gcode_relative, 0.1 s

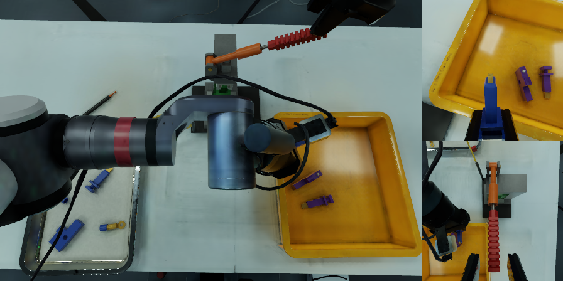R 402 -136 355, -1 30 -95, 100 1 0, 31. L 271 -156 116, 17 -59 -79, -95 -32 3, 20. Camera 139 14 612, 29 0 -96, 1 -100 1

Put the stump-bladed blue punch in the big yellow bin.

T1 G91 G1 X0.0 Y0.0 Z0.0 A0.0 B0.0 C0.0 S32.4
T2 G91 G1 X4.3 Y-15.0 Z-5.3 A-1.4 B-0.7 C-0.9 S0.0
